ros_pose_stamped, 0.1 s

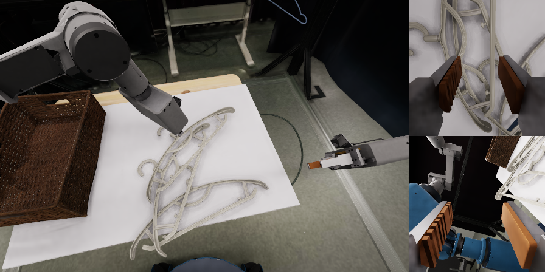R 470 -255 177, -20 98 0, 30 7 -95, 37. L 579 80 160, 6 -28 -96, -63 -75 18, 28. Base. Camera 299 -1 586, 52 1 -86, 0 -100 -1
right_pose: {position: {x: 0.4698, y: -0.2554, z: 0.1766}, orientation: {x: -0.682, y: -0.182, z: -0.039, w: 0.707}}
right_gripper: {position: 0.0369}
left_pose: {position: {x: 0.5792, y: 0.0803, z: 0.1598}, orientation: {x: 0.934, y: -0.328, z: 0.074, w: 0.122}}
left_gripper: {position: 0.0281}
base: {forward: 0.0000, left: 0.0000, turn_left: 0.000}

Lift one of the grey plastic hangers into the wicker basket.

right_pose: {position: {x: 0.4699, y: -0.2555, z: 0.1768}, orientation: {x: -0.682, y: -0.182, z: -0.039, w: 0.707}}
right_gripper: {position: 0.0370}
left_pose: {position: {x: 0.5778, y: 0.0807, z: 0.1557}, orientation: {x: 0.935, y: -0.326, z: 0.069, w: 0.122}}
left_gripper: {position: 0.0269}
